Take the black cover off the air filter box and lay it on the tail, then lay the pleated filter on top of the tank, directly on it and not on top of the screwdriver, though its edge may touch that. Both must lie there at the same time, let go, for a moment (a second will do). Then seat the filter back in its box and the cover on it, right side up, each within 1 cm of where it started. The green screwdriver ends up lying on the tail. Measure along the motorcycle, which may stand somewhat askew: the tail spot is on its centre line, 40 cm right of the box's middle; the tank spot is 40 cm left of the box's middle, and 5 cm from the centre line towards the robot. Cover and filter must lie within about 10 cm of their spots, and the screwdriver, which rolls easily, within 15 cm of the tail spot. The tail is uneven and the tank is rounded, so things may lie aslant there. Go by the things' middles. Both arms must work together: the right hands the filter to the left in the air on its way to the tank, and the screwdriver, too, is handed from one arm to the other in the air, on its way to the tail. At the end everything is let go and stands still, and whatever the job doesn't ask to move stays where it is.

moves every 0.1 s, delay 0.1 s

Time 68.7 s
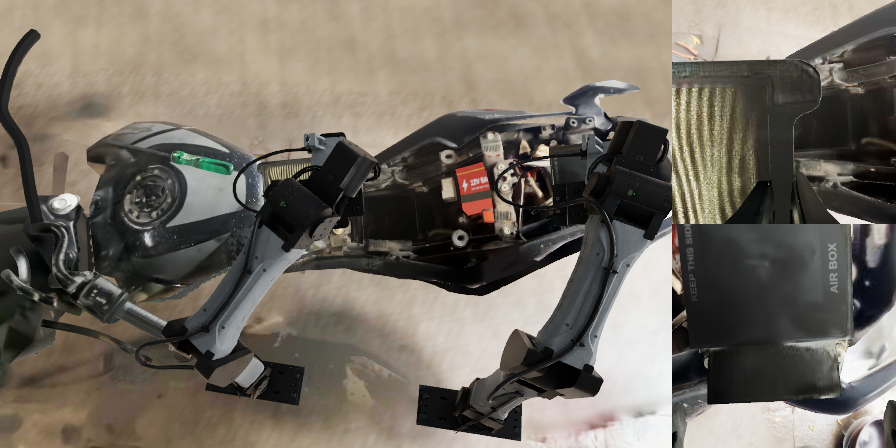C571 R598697320535590526594467489096 L487693333507584554600491501011

L526514512500498499490
L528514513500498498490
L534518515
L525516511
L526518511500498500490
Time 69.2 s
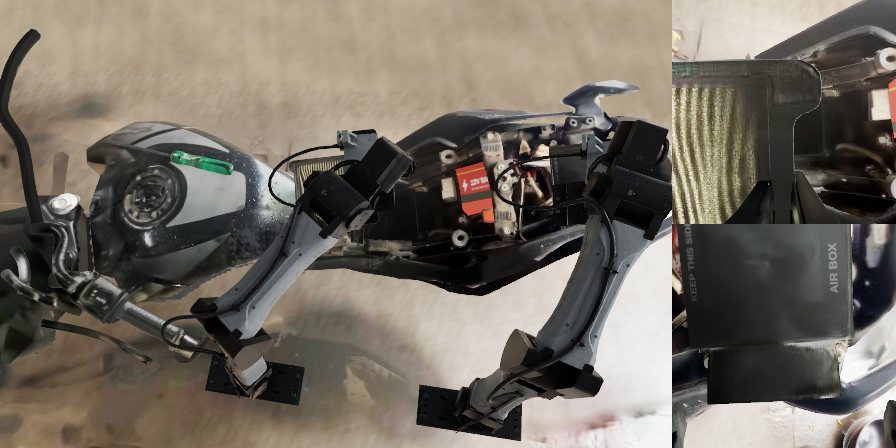C571 R598697320535590526594467489096 L500700336509585552599488501011

L528517513500498498490
L534520515
L525518511
L526520510499500500490
L529518512500500498490
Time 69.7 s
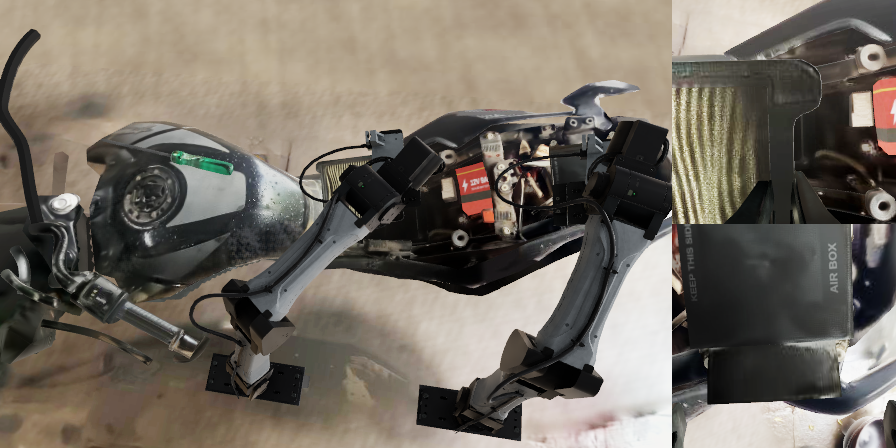C571 R598697320535590526594467489096 L511708340511586551599487502011

L535521514
L526520509
L524525509498500500490
L525526510
L528529511499500498490
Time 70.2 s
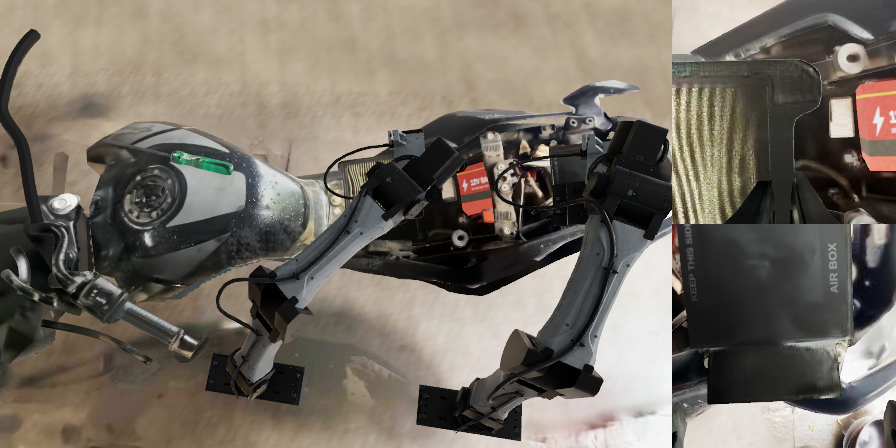C571 R598697320535590526594467489096 L521715344512585550599485502011

L521539507
L513541504
L503543499496500503490
L499535496496500504490
L499527496497500503490
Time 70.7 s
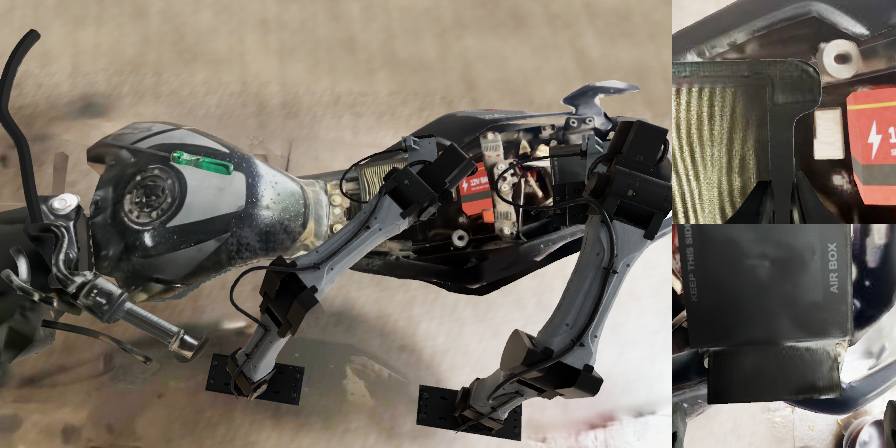C571 R598697320535590526594467489096 L528727347514585551598482502011

L498525496498500502490
L497525496498500502490
L496520495498501503490
L497513495
L498510496
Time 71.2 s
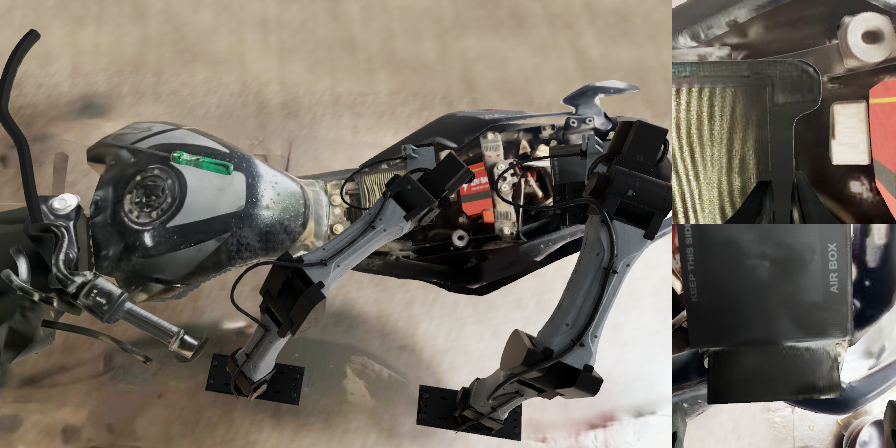C571 R598697320535590526594467489096 L528736347513586550599484503011

L497510496
L497508496
L497507496
L497505497
L497503497
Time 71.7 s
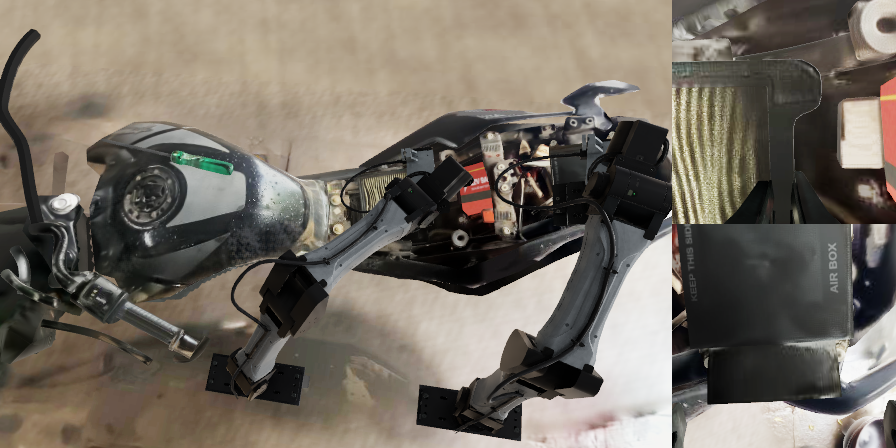C571 R598697320535590526594467489096 L528740347512586549599484503011

L497501497
L498500497
L498500497
L498499497
L497499497
L498499497
L498499497
L498499497
L498499497
L498499497
L498500497
L498498498
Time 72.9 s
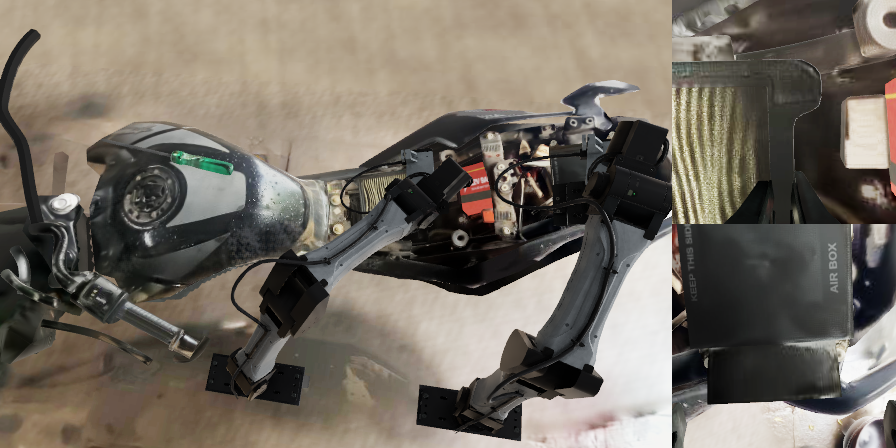C571 R598697320535590526594467489096 L528741347512586549599485503011

L499497499
L500496499
L500496499
L498506504498498503490
L495516509497496505490
L497523511497496506490
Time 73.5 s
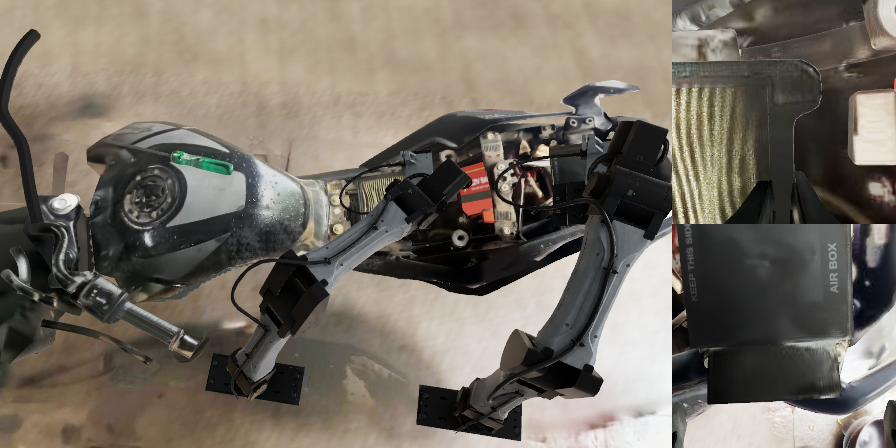C571 R598697320535590526594467489096 L527741346510587548599487503011

L499532512496496506490
L498540506495497507490
L499541504495498506490
L500538503496498505490
L500539504496498505490
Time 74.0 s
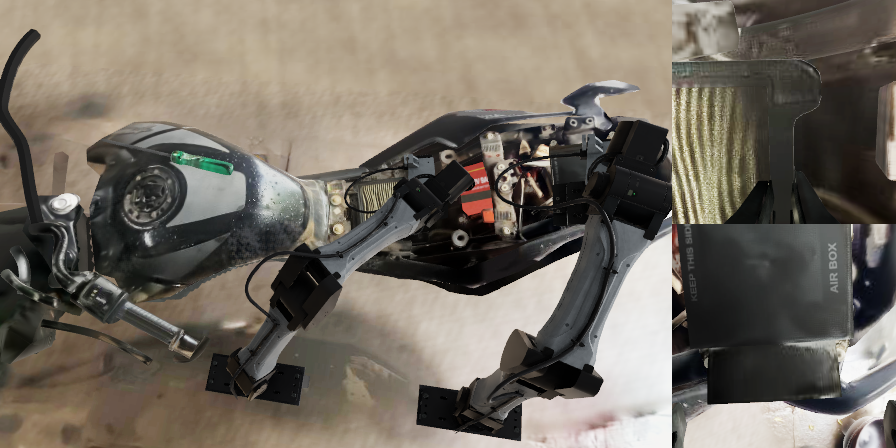C571 R598697320535590526594467489096 L527750347505590543600493504011

L498542504495498505490
L497543504495498505490
L497542504495498505490
L497542503495498505490
L497540503495498504490
